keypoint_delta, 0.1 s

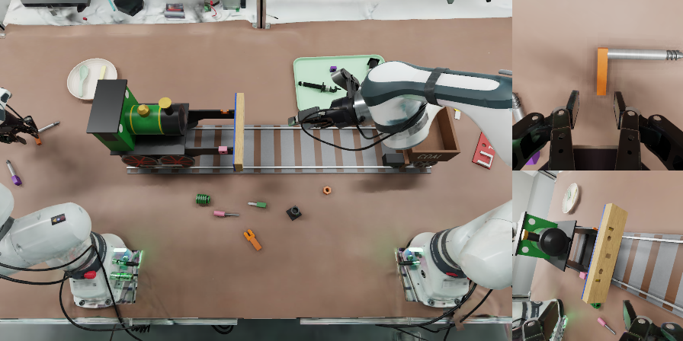R 108 747 418, -79 60 10, 61 75 27, 71. L -841 992 503, -2 100 3, 85 0 53, 40. Camera 1039, -1 94 35, 100 1 0

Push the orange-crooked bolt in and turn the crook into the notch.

R500500500502504501497497499 L497504506504499498502500502
